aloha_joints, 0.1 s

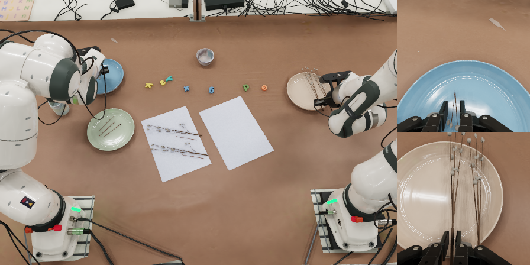R joints 6 15 -12 -163 -21 204 8, 436 -518 35, 40 6 -92, 15 -99 0, 14. L joints -30 39 20 -131 -11 198 -19, 639 472 25, 56 11 -82, 20 -98 1, 21. Camera -238 22 1154, 44 -1 -90, -3 -100 -1
[-0.525, 0.673, 0.350, -2.278, -0.198, 3.455, -0.324, 0.24, 0.098, 0.270, -0.214, -2.850, -0.374, 3.561, 0.135, 0.16]

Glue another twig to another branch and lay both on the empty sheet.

[-0.521, 0.677, 0.347, -2.274, -0.196, 3.452, -0.324, 0.24, 0.098, 0.270, -0.214, -2.850, -0.374, 3.561, 0.135, 0.00]
